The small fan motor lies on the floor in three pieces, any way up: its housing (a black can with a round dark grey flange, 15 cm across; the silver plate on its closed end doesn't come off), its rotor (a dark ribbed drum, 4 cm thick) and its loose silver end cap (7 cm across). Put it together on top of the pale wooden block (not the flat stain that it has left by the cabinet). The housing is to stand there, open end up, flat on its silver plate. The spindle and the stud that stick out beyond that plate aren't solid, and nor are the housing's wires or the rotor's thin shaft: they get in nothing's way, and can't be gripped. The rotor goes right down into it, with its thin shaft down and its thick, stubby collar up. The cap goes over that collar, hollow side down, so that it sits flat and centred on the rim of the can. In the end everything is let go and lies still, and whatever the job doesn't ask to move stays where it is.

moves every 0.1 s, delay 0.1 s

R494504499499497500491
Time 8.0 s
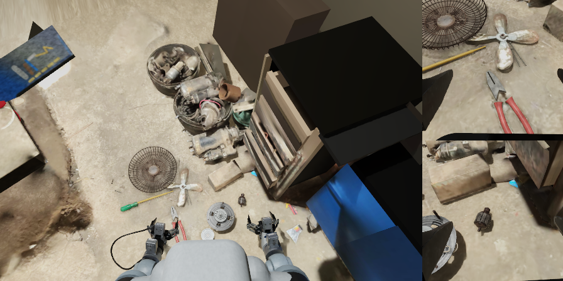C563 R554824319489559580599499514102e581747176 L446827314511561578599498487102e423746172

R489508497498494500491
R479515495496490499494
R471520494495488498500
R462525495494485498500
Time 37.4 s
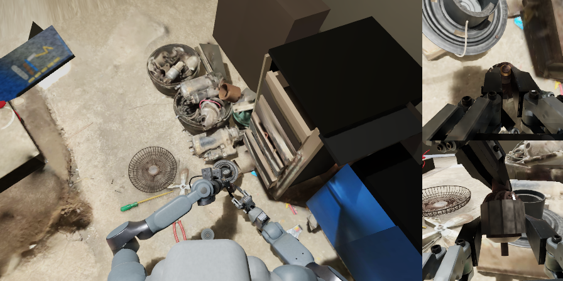C563 R522835354438512577577497563044e604767238 L522831356541584535589455502010e416768278

R499500500500500500516
R501503499 L502497500
R501503499 L502497500
R501504499 L502497500
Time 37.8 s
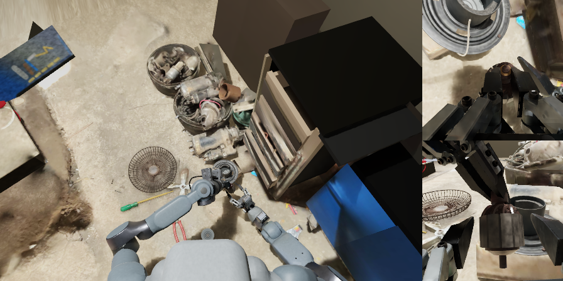C563 R521834355437511577577497563062e604767237 L522831356541584535590456502010e416768278

R501504498 L501498500
R506503492 L502498500
R511502486 L501498501
R521497477498500500500 L499493502502500501491
R527491471497500501500 L497488503504501503491
R524488475496499501500e518481474 L498485513509503506491e497492512
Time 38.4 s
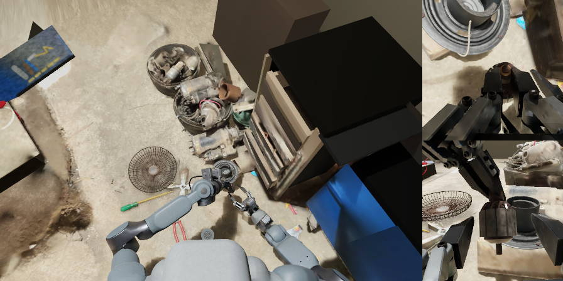C563 R526831349437510577578498563062e608763234 L521830356539585536590457502010e416768279

R516488481496499501500e512485476 L499484522513505508491e500489518
R512490489 L498484529516506511491
R509496492 L498486531517506513491
R504501494 L500488531517506513491
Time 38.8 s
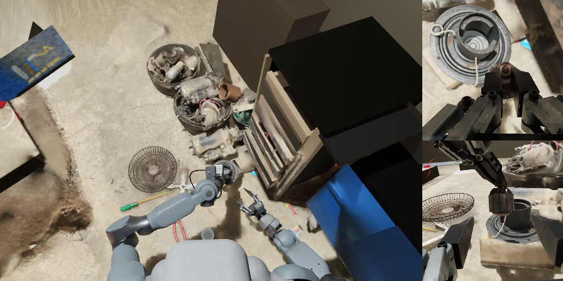C563 R532825344437511577577501564062e613757227 L519824366531581550595471488010e417765284

R502504496e496502491 L498489532517506513491
R502505497e493504490 L497491529516505512491
R502505497 L498492525514505510491
R502506497 L500505515509504507491
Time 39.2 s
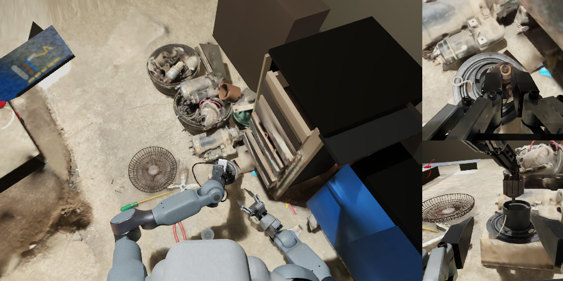C563 R533824343437511577577501564062e613758225 L518820378522571567597493476010e419762290

R500506496 L499515510506502505491
R500506496 L499516503502501502491
R501506496e493504491 L499512501
R501506496e493504491 L499505501
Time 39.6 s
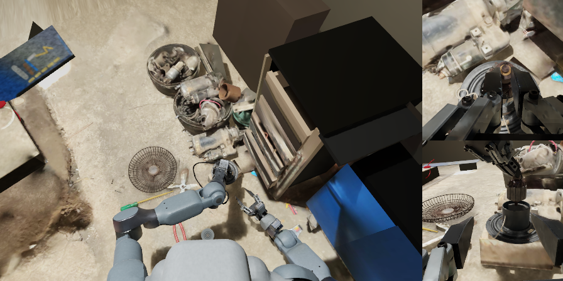C563 R533824343436511576577501564062e612758224 L518824381520568571596499473010e421761292

R502506497 L499502501
R502506497
R501506497
R501506497
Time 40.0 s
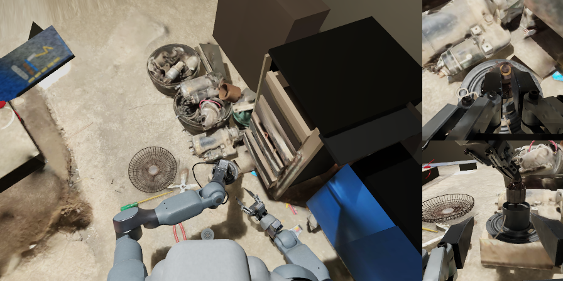C563 R533824343437511577577501564062e611759223 L518825381520568571596500473010e421761291

R501506497
R501506497
R501506497
R500504497
R500503498
hold
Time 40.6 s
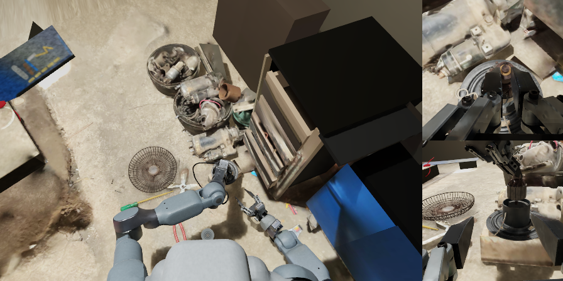C563 R533825343437512576577501564062e611759222 L518825382520568571596500473010e421761291

hold
L500502500
L500504499
L499504499
L500504499
L500505500
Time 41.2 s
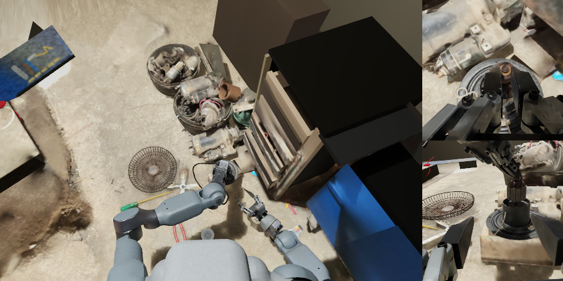C563 R533826343437512576577501564062e611759222 L518826381520568571596500473010e421762291

L500507500
L499508500
L499508500
L499507499
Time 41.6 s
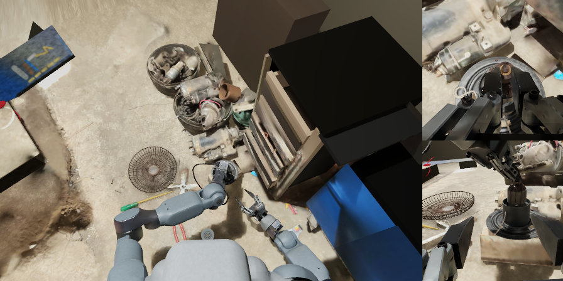C563 R533826343437512576577501564062e611759222 L518829382520568571596499473010e422762291

L500507499
L500508500
L500507500
L499507500
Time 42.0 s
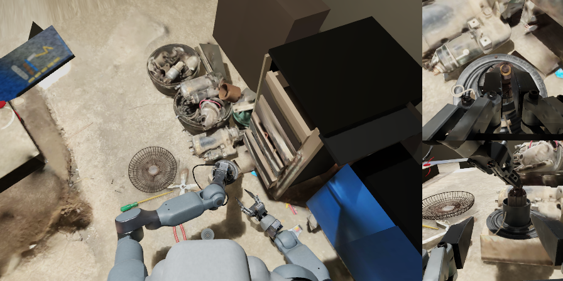C563 R533826343437512576577501564062e611759222 L518832381520568571596499473010e422763290

L499507500
L499507499
L499507499
L500508500
